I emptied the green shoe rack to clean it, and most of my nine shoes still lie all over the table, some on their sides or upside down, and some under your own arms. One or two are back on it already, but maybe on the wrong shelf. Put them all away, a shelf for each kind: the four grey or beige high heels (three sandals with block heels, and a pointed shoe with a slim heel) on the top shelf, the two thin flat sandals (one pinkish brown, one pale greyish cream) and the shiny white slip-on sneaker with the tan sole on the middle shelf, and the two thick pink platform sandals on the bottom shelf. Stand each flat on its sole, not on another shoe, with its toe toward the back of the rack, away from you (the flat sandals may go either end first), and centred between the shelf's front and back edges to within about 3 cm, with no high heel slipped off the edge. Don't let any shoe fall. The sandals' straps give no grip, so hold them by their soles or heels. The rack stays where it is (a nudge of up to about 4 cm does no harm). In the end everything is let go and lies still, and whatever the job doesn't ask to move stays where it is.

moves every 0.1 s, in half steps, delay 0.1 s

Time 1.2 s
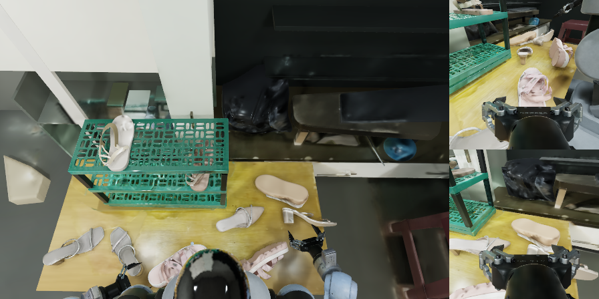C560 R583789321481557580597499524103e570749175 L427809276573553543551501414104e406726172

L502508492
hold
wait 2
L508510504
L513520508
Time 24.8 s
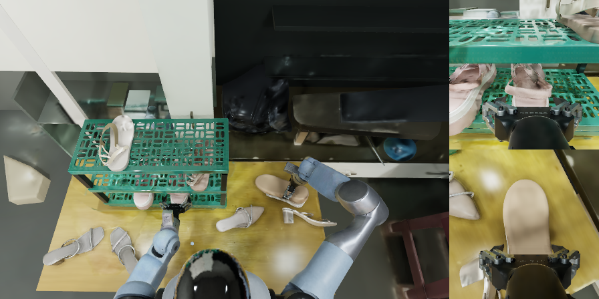C560 R584832378487599508545498589104e607691311 L449809363501553585600500499103e407774219

R491526487 L507480457
R499510498 L500492478
L499500491e485492503
L498502497e486494507
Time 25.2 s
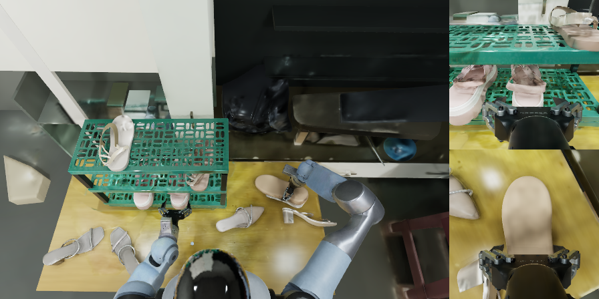C560 R583836376487599507545500589104e606693312 L450804356501553585600500498103e404770214

L502502499
L502502499
L501504497
L501504497
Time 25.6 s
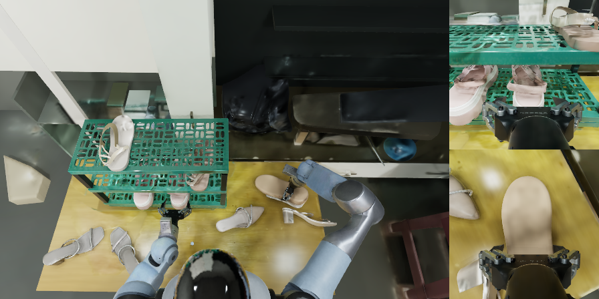C560 R583836376487599507545500589104e606694312 L450804356501553585600500498103e402770214

hold
hold
hold
hold
R500500500500500500460
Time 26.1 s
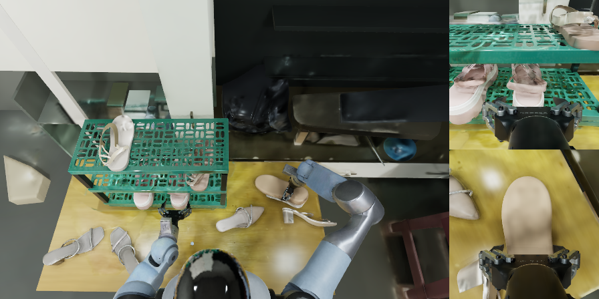C560 R583836376487599507545500589104e605694312 L450805356501553585600500498103e402769215

R500500500500500500460
R499502496499498498460
R499502496499498498460
R498496494500500500460
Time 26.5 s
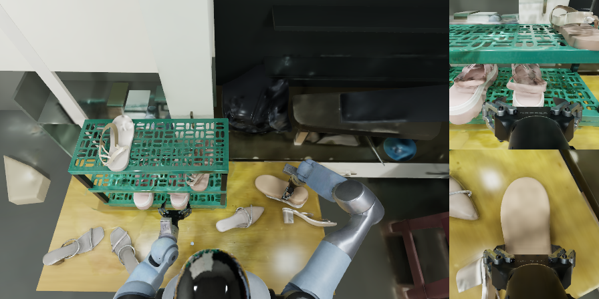C560 R583836377487599507545499589094e606693312 L450805356501553585600500498103e402769215

R498488494500500500460
R499470496
R501454502
R504446507
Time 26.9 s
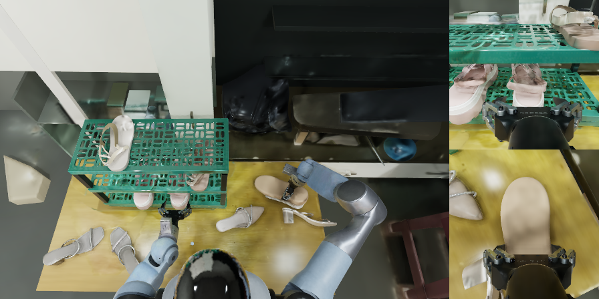C560 R582832375487599507545500589094e606691311 L450805356501553585600500498103e402769215

R502446503
R503460501
R502472503
R504486502
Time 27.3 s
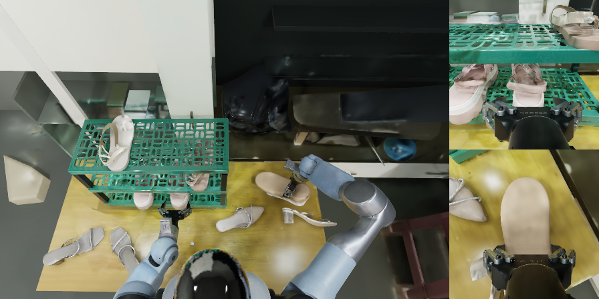C560 R582824376487599507545500589094e608685309 L450805356501553585600500498103e402769215

R505492504
R504496502
R504496502
R504498502
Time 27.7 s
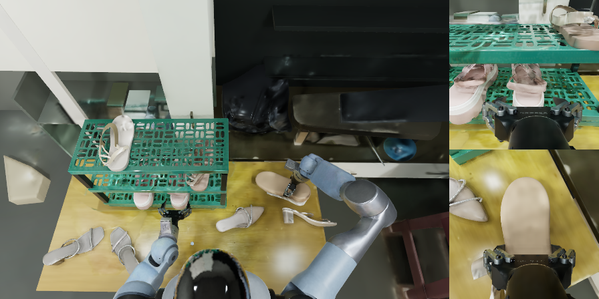C560 R583823376487599507545500589094e608684308 L450805356501553585600500498103e402769214

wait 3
R501486490498500501490 L499498491500502493500
R503472479496498501490 L499498484500504486500
R497444452493498504490 L491492461501508468500
R490424430490498507490 L487486441501512454500e438406426
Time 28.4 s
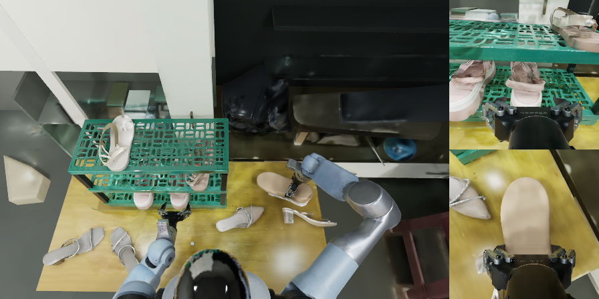C560 R584818373487599505545502589094e611681305 L451804354510552585599489495103e399764210

R475412411490500514490 L475482411499512445500e443372403
R459408402490502521490 L475478394499514438500
R445416395490506528490 L473478376501510437500
R431422397492508532490e547478401 L470478369501508437500
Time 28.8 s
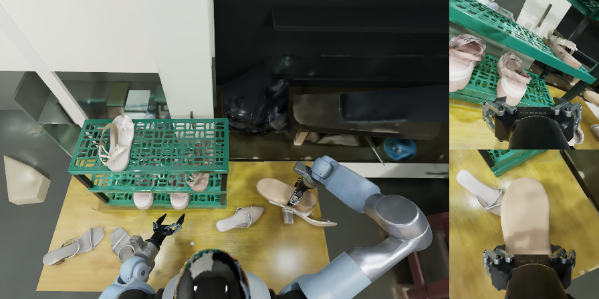C560 R579800355475597498546513588094e620672289 L450797336541538583583446484103e391742193

R411434396493510536490e546496400 L478476359502504438500
R402440400493512540490 L482472358505502439500e551430428
R390452403492514546490 L507466366511500440500e563462439
R382456410493516548490 L520462379516496444500
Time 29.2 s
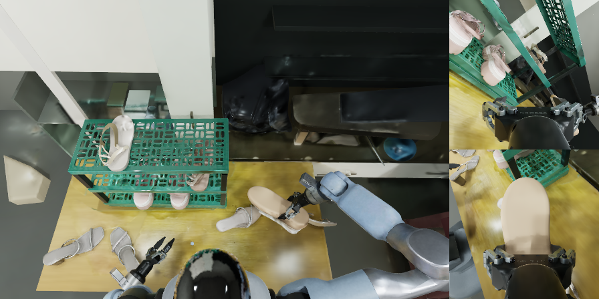C560 R562787335450587497548530582094e630674267 L449788308557508582548416475103e397725178

R375462417493516548490e532574414 L547462411521494452500
R369466422493516550490e521584423 L560466443523492463500
R367472430491514552490 L555472478521494477500
R361474436489514553490 L541484497517496489500
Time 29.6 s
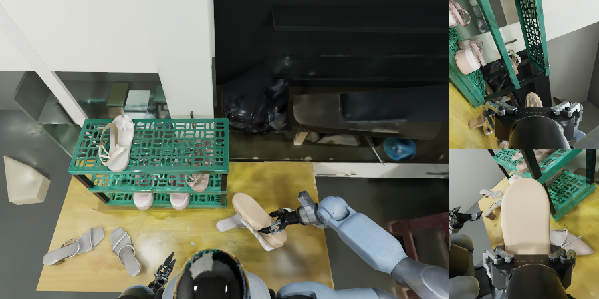C560 R537780319423564502544551574094e637688252 L458779292552477582521410462103e408728171

R362478445486512550490 L521492503509498496500
R359482447483508550490 L508498502
R359488457480502549490
R357488466477498549490
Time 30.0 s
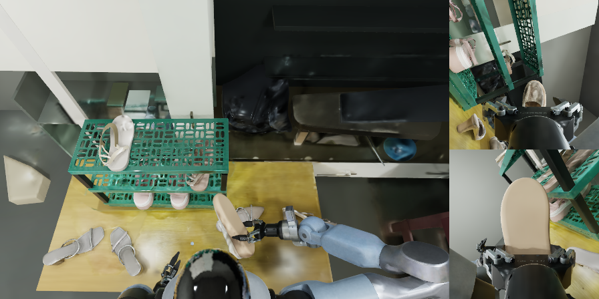C560 R508774312405531507527571565094e632689270 L462778292550471582519411457103e412732171

R360484488476492547490
R362480503475488545490e408608636
R382478521478484536490e408594607
R399478529479482530490
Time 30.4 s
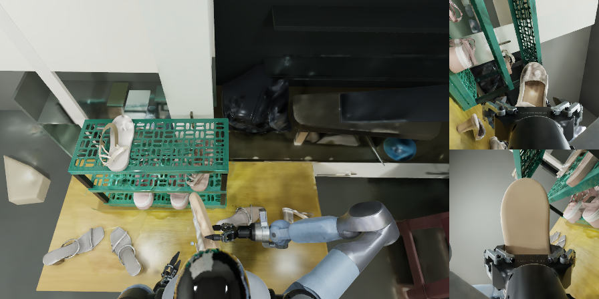C560 R480770310400499498498586552094e616704302 L462777292550471582519412457103e412732171

R433482530487486521490
R459490522492492513490
R483494514496498505490e469500523
R494496502e479490516
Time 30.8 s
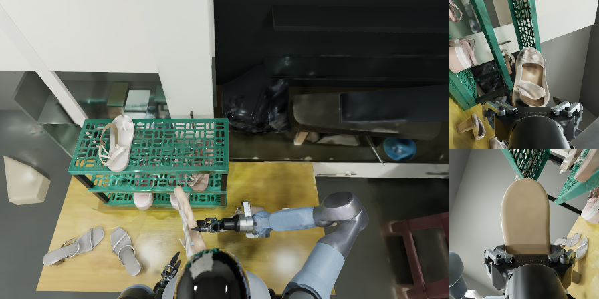C560 R468767315402485491483589543094e604713312 L462777292550471582519412457103e412732171

R501498497
R498496497
R498494497
R498494497
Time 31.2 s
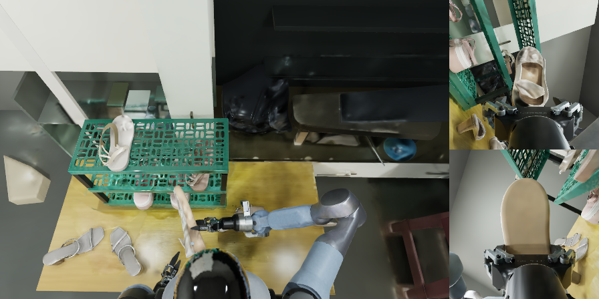C560 R467767315402486490483589543094e602712314 L462777292550471582519412457103e412732171

R498496497
hold
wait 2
L503498508
L507494514
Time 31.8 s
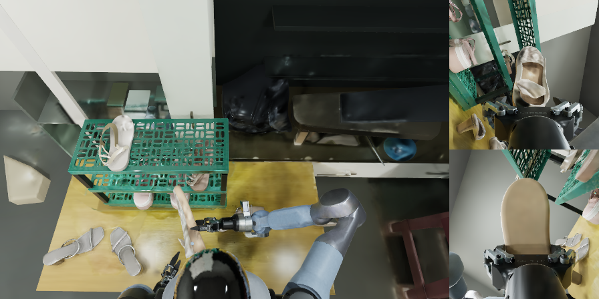C560 R467767315402485490482589543094e602712314 L462777292550471582519411457103e413732171

L520486530
L528482542
L533474553502502496500
L535472556
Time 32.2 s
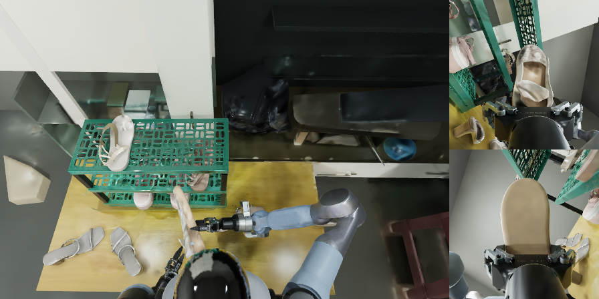C560 R467767316402485491482589543094e602712314 L466776299550472582519411458103e413735172

R500500493 L534472554
R499502488 L532472551
R498504482 L524476544
R498506475497492499490 L516476538
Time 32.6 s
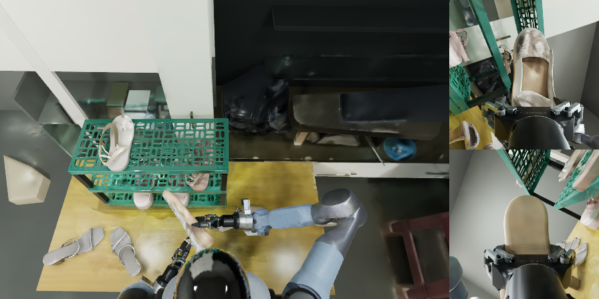C560 R468766319401484494483588544094e602711314 L473773307551472581518411458104e414741175

R495506467497492499490 L507478529
R494508463497490499490 L501480523
R495508460497490499490 L499484517
R496508462497490499490 L497486514
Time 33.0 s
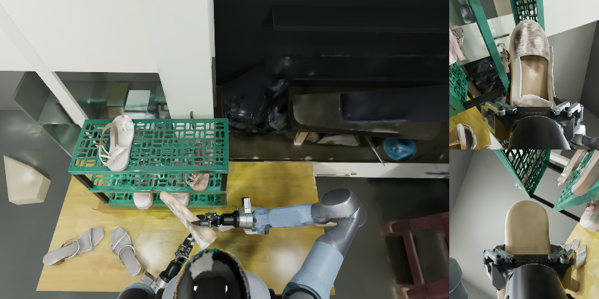C560 R468766320401484494483588544095e602711314 L475772310551472581517411458104e415744176

R496508462497492499490 L494488513
R496508462497492499490 L494490513
R497508463497492499490 L493490512
R497508463497492499490 L493490512
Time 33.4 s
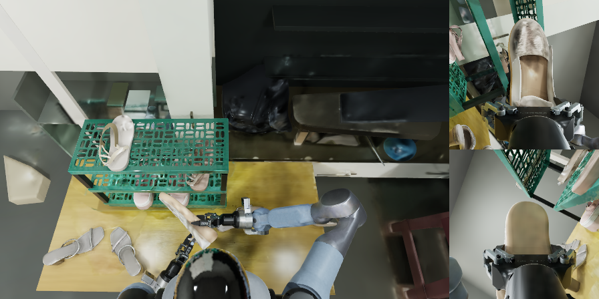C560 R468766320401484494483588544095e602711314 L476771311551471581517411458104e415744176

R497506463497492499490 L493490512
R497506463497490499490 L493492512
R497506463497490499490 L493492512
R497506463497492499490 L493492512
R496506464499492498490 L493492512
R496506464499492498490 L493492512
R497506463497492499490 L493492512
R498506465497492499490 L493492512
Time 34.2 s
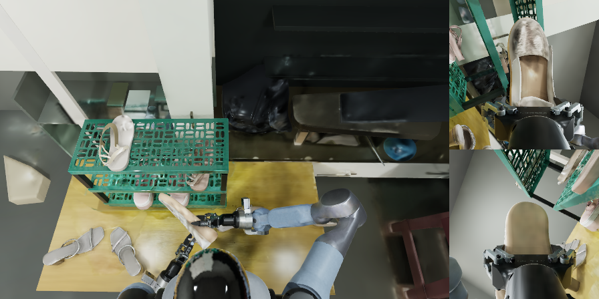C560 R468766320401484494483588544095e602711314 L476771311551471581517411458104e415744176

R498506465497492499490 L493492512
R507506467501492497490 L486492512498496501500
R517508467503492493490 L476492511495496503500
R539510472508494487490 L453496509488494511500
R555510482512498485490e532444479 L441498508483492514500
R582510511519508478490e553428457 L429504502479494519500
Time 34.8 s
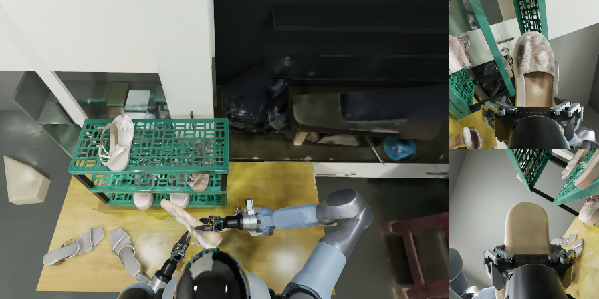C560 R473767316401490490487587548094e607706311 L469771312550480584523409465104e412738174

R598512517524510472490 L421510500474494522500
R614512516527514468490 L403520507469494533500
R622516510531518463490 L393526513467494541500
R627518507529522461490 L380536522466494549500e471436500
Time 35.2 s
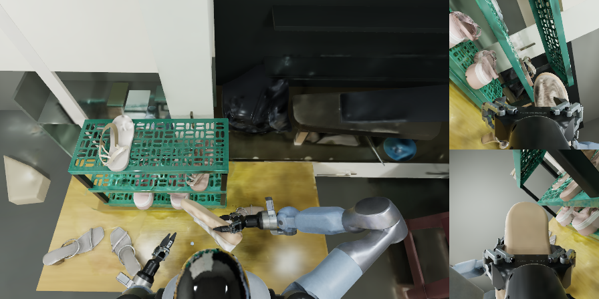C560 R491770318401510496505579562094e618692300 L454775313547503588538409483104e406724171

R623518500528524462490e587480303 L375546528462494552500e469460508
R614520498526526463490e582546251 L381544531463494549500
R607518498524530467490 L394540532465494545500
R603514499525534469490 L428524526476494533500
